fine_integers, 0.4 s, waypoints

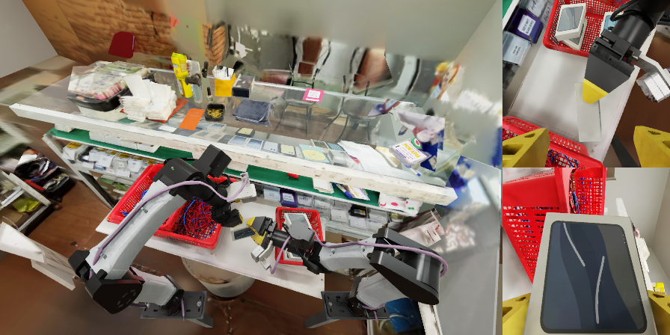R 204 46 174, 40 90 -14, 7 12 99, 70. L 202 85 312, 10 -52 -85, -99 -17 -1, 61. Camera -111 41 858, 66 1 -75, 0 -100 0
20395,4559,17383,4675,21385,18633,6978,20155,8521,31216,20855,-17556,5995,6140

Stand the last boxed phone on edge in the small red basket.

20177,4555,20283,4243,20215,19609,5457,20214,8388,31083,20859,-17555,5925,6036
